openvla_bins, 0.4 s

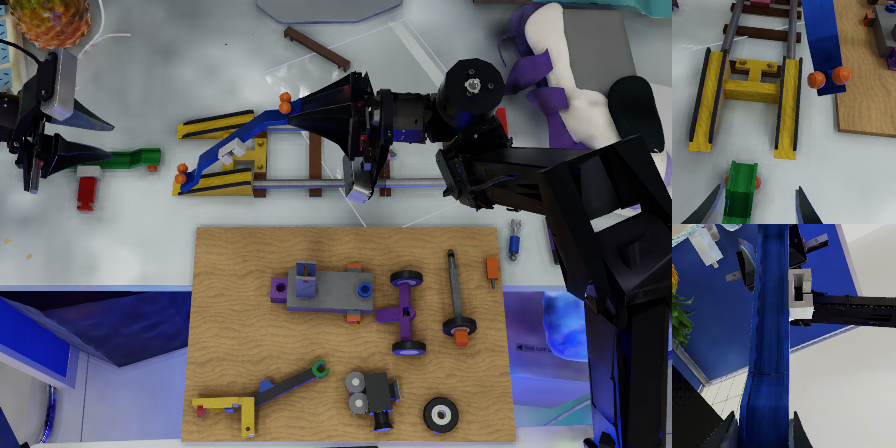R -42 -120 793, -100 -1 -5, 3 70 -72, 22. L -274 -99 851, 84 16 51, 8 90 -43, 32. Camera 855, 1 -37 -93

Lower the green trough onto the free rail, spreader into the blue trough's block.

137 132 134 93 137 135 0 91 129 149 139 97 145 96
